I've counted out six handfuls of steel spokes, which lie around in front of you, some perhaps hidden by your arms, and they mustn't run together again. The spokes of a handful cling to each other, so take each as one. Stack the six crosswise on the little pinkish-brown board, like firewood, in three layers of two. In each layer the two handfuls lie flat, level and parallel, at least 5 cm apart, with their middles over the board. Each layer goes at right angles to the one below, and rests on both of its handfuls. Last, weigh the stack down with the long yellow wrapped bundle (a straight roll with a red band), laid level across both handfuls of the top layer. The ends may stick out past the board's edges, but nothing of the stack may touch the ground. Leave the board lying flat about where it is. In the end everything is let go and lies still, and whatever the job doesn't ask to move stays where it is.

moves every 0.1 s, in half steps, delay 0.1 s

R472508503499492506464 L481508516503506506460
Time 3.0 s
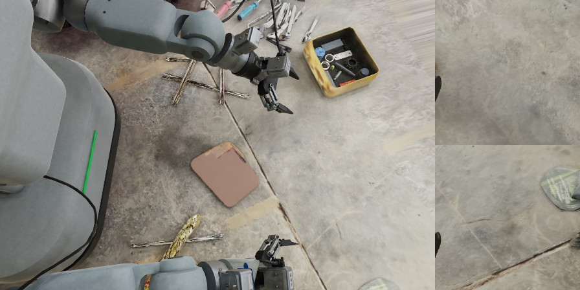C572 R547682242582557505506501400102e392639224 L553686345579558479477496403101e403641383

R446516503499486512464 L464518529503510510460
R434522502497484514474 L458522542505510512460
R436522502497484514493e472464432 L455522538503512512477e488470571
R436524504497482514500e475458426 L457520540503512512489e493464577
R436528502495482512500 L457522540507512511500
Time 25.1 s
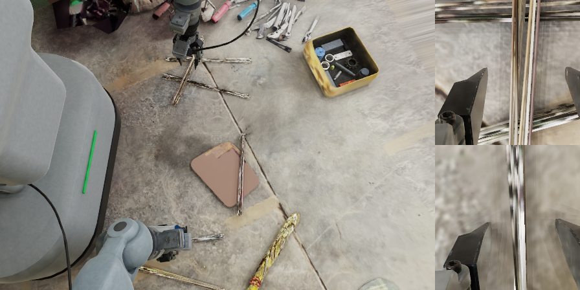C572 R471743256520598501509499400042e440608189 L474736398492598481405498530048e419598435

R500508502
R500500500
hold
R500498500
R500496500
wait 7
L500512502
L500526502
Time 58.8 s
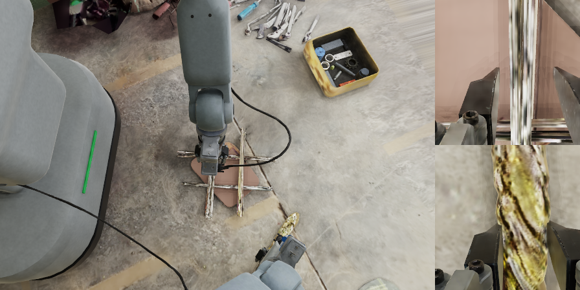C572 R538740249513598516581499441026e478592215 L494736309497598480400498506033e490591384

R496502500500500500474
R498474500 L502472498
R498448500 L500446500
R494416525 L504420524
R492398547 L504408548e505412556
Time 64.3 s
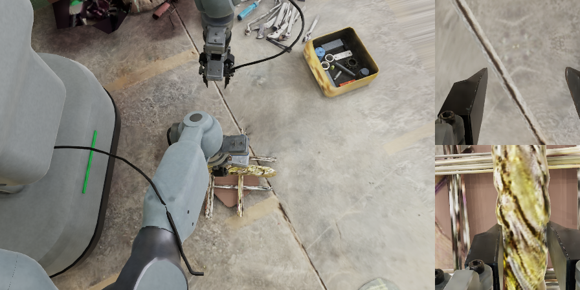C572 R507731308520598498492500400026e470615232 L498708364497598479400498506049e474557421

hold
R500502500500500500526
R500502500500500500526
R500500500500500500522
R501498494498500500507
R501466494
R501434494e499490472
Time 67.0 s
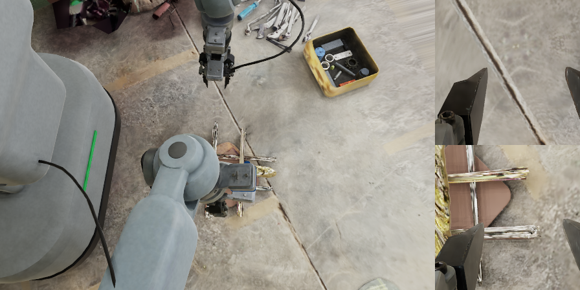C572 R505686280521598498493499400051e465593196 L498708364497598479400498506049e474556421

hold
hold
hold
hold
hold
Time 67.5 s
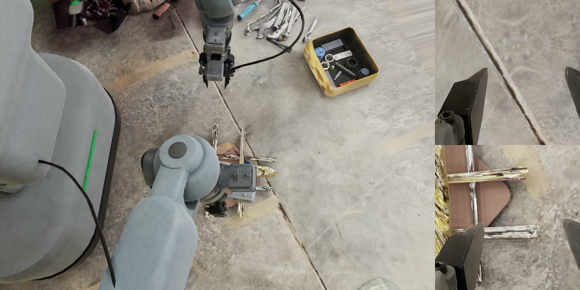C572 R505686280520598498493499400051e464592196 L498708364497598479400498506049e474556421

done
